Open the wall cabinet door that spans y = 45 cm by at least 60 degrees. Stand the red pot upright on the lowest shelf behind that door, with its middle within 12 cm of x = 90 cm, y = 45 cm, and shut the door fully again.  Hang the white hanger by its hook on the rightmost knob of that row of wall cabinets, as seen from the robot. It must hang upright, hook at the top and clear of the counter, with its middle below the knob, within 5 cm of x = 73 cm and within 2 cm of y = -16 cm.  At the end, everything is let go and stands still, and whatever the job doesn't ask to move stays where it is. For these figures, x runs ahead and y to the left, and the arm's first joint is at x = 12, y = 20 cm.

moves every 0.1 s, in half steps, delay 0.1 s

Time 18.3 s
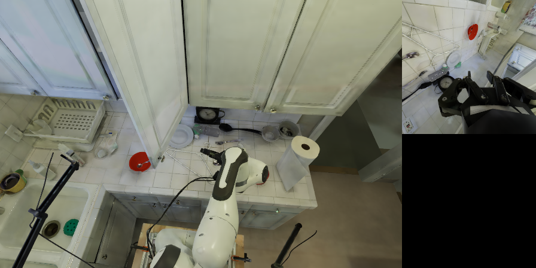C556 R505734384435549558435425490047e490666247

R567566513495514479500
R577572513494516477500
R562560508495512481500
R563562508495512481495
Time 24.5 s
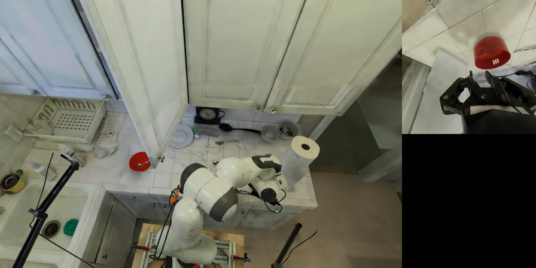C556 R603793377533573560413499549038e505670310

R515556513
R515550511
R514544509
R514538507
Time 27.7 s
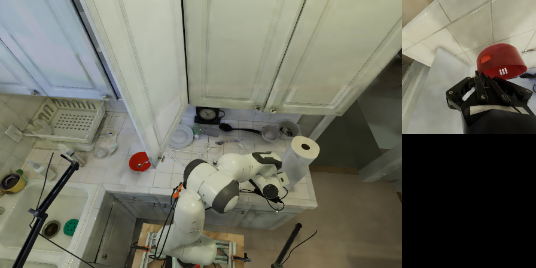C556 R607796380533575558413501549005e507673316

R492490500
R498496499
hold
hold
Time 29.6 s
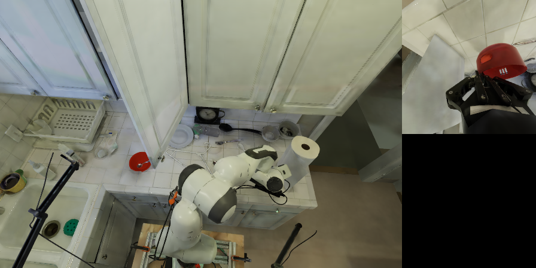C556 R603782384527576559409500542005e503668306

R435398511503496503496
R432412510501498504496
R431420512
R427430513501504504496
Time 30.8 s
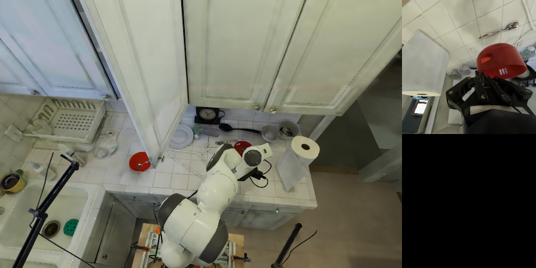C556 R571758395527581552412499547005e490660280

R409502491501518496496
R439500486503514495496
R441504483503514495496
R436506482503514495496
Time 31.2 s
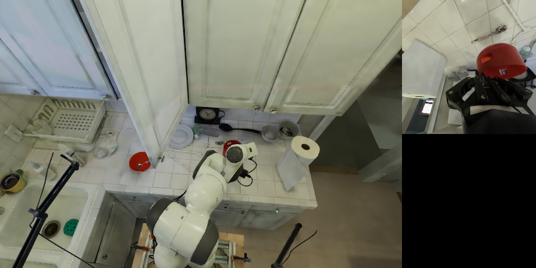C556 R559759396530581550415500552005e484660278

R447504484503512495496
R439510484504512493496
R434514483504514493496
R446512482504512493496
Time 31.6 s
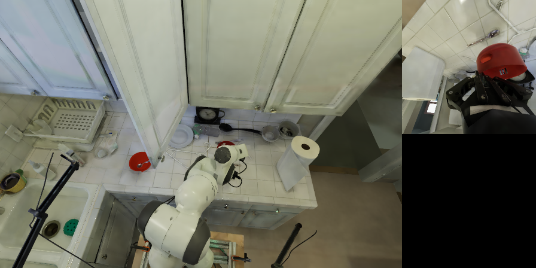C556 R549762396533581548418500557005e478660277

R442516481504512491496
R440518479504514489496
R454514480504512491496
R450518479505512488496
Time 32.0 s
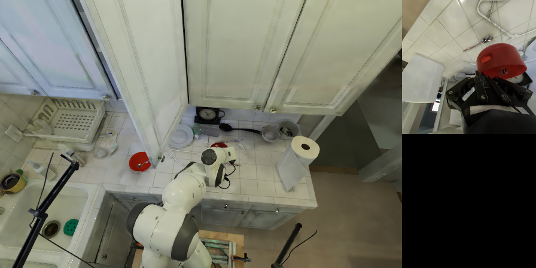C556 R538767395537580547421501561005e470661278

R445520478507512488496
R457516482505512488496
R452522480505512486496
R450522481507512484496
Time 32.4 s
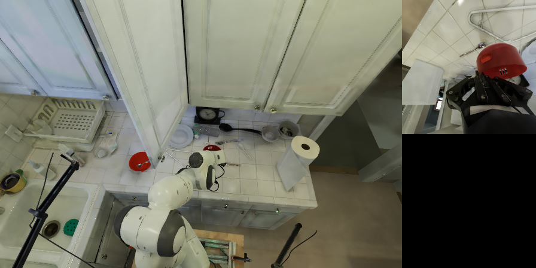C556 R527772393541579546424502565005e460663279

R459518483507512486496
R455524484508512484496
R454526488510514483496
R467520491511514485496
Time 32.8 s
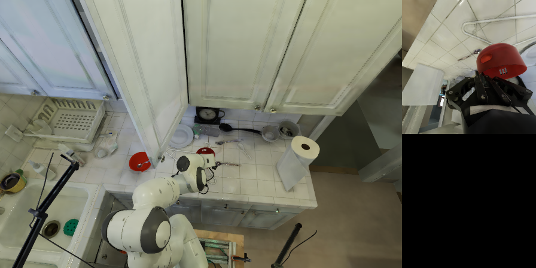C556 R517777392545577545426504568005e449668279

R464518502511516485496
R458516514513516487496
R459514520511516487496
R454508533510518489496
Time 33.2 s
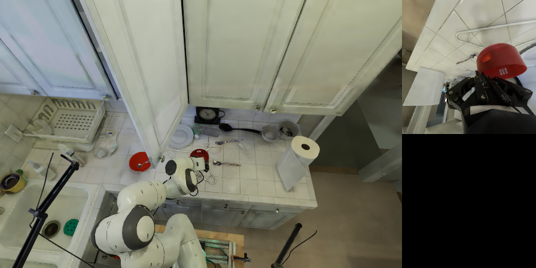C556 R508782392551573545430504572005e437674279

R449502547510520491496
R445498556508520492496
R441490561507520494496
R439480564505520495496
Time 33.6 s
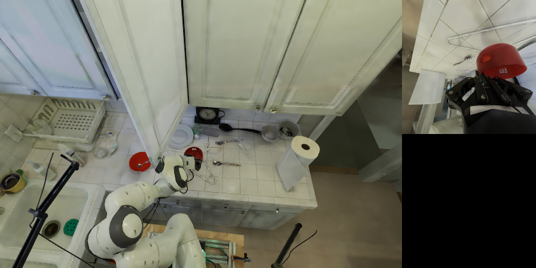C556 R498784397556570544436503577005e429680278

R438474566503520497496
R453478554501516498496
R440462559500518500496
R425446565500522502496
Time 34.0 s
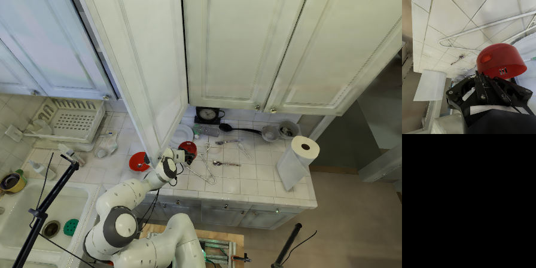C556 R488780404560569540442502582005e425684278

R407422569499524504496
R397404568497524505496
R403390552497522505496
R411378540495520505496
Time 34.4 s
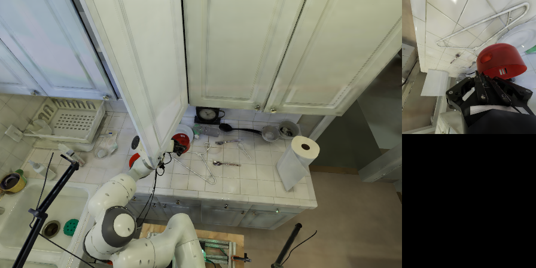C556 R475768412563571533451502587005e424685278

R422368525496518507496
R427364513496516507496
R430362500494512510496
R430364490494508510496
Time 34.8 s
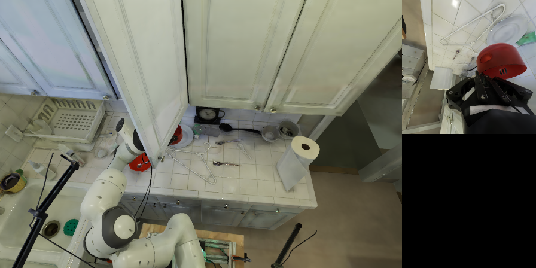C556 R464747415565572526460503591005e425684278

R427366478494504510496
R426366472492500510496
R424368467492498510496
R424370465494496510496
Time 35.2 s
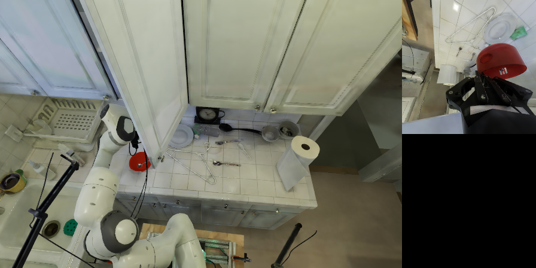C556 R454722410564573523465501594005e426683276

R421372463494492510496
R417372464494490508496
R412374476495488505496
R408374487497484505496
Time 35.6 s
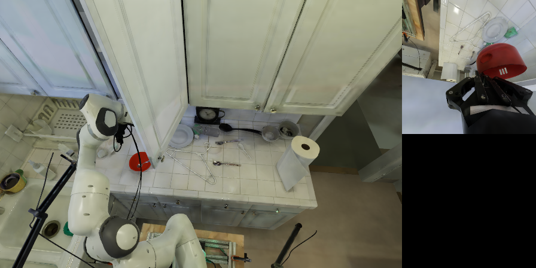C556 R445704404563573524465500593005e428682275

R405376508497480503496
R408376526496478501496
R410386544496474501496
R414394553494472501496
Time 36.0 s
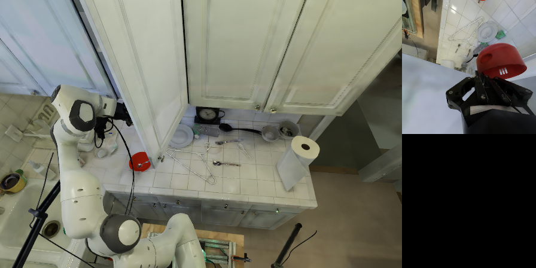C556 R431685402562572531458497591005e428681279

R441430545492478502496
R462460532491482504496
R478484520491486504496
R482496512491488506496
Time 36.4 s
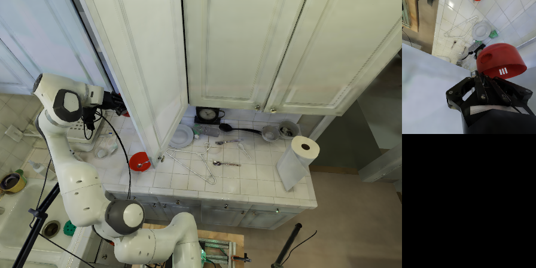C556 R424675407561571535452498588005e429682290

R484502510491490506496
R484504510491490506496
R490502511493492506496
R496500507497494503496
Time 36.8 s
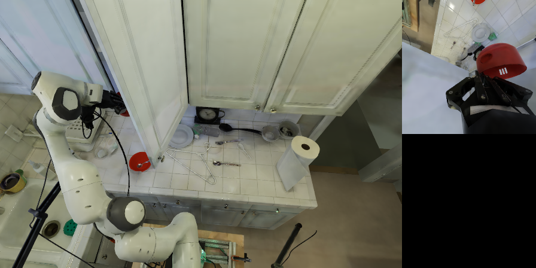C556 R423674408559573535450499586005e430682293

hold
hold
hold
hold
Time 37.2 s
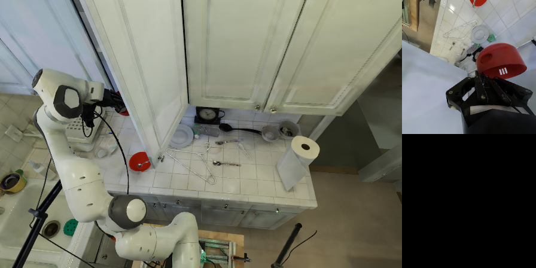C556 R422674409557574535448500585005e431681294

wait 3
R506502523500496500496
R510504549500492500496
R516504578502486500496
R524500601502482500496
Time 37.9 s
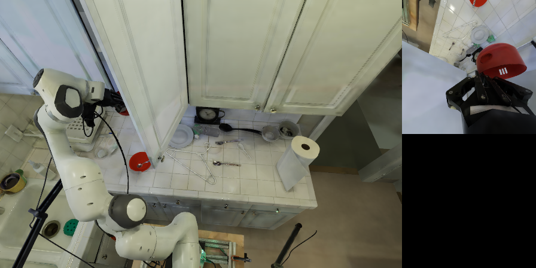C556 R422675411557574536446501584005e431682295

R523496597502482500496
R525494597502482500496
R525492597502480500496
R521492588504480499496
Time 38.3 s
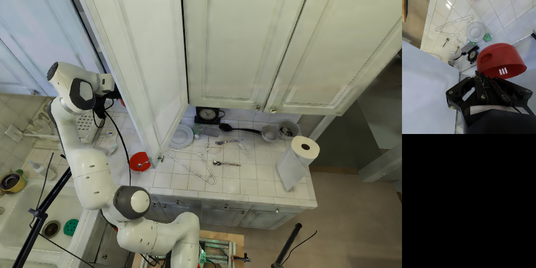C556 R427676424554574540440501580005e433683303

R525492589504480499496
R528492592504478499496
R523492579502480500496
R528494584502480500496
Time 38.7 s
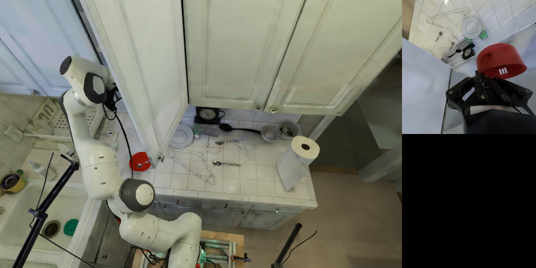C556 R431676436550574545432501574005e436684309

R531496587504478499496
R523494571504482499496
R522502567504484499496
R518506566504484499496
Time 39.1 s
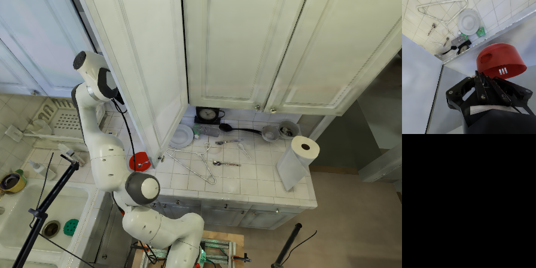C556 R436677447545574549426501568005e439684315

R509516557504486499496
R506524550504490499496
R500528535503494497496
R495530524
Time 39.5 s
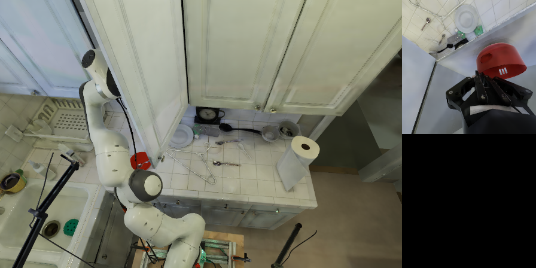C556 R438679453542575552423500563005e440685318

R496524517
R496516511
R498508509502498500529
R500504508502500500529
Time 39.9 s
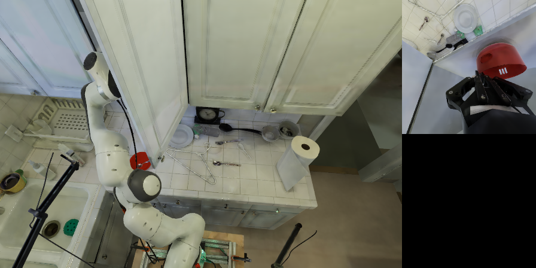C556 R437682455542574552422500563006e439686318

R502502508502500500527
R502502508502500500518
R502502508502500500509
R504502507
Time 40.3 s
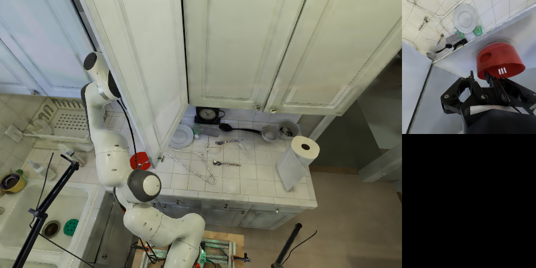C556 R437682455542574552422500562033e439686318

R503502505
R503502503
hold
hold
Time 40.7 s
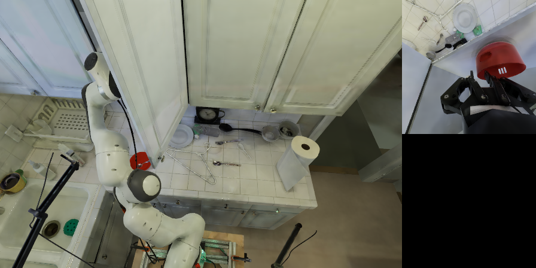C556 R437682456542574553422499562034e439686318

hold
hold
R498480490
R493462481502498500500
R485444462
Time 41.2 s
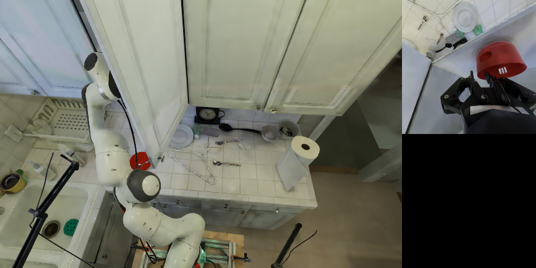C556 R437682456542573553422500563034e439686318

R478434443
R470430419496496501500
R468428401493496504500
R478448417493496504500
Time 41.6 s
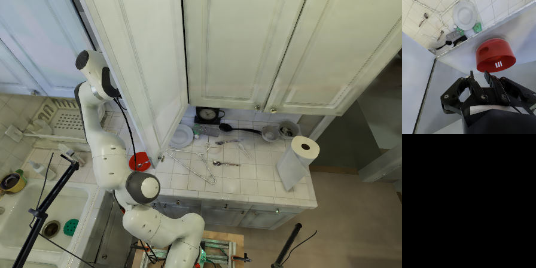C556 R433671449542572556421499561034e439684315

R491470443493498504500
R504488466494500501500
R512500481494502499500
R512504483493504497500
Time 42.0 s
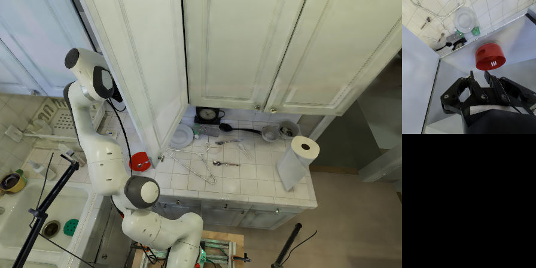C556 R431667444540573556420498559034e439682312

R512504483493504497500
R507502486
R502498491
R499496494
